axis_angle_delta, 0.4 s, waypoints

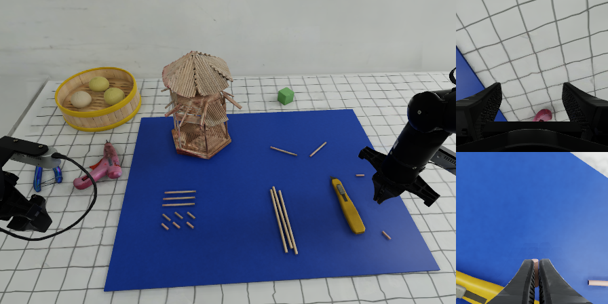R 329 -259 50, -2 -1 -100, -83 -56 2, 3. L 269 396 107, 11 -5 -99, 31 95 -2, 70. Camera 27 60 535, 66 -2 -75, -3 -100 0

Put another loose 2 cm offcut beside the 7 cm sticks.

right position: -1.6 11.7 0.5; rotation: -0.10 -0.12 0.99 28.7; gripper: 0.0
left rotation: 0.82 0.47 -0.33 0.1; gripper: 7.0
